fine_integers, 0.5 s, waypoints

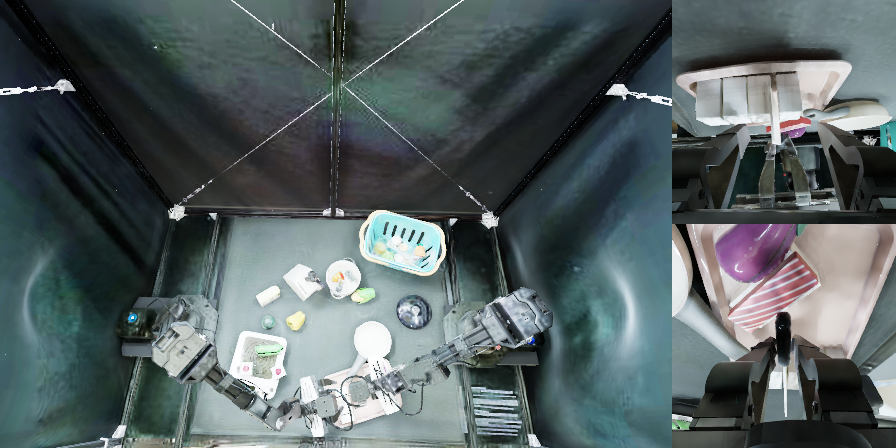R -167 -118 59, -10 37 -92, -95 -30 -1, 10. L -190 -25 61, 28 -74 -61, 95 29 9, 60. Camera -206 -1 1244, 44 -1 -90, 2 -100 2
-16658,-11828,5938,-23144,16876,4490,1042,-18998,-2543,6055,14092,18142,-5899,5982

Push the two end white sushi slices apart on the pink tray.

-16343,-11726,5951,-23101,16911,4509,0,-18859,-2146,4016,14145,18120,-5697,6135
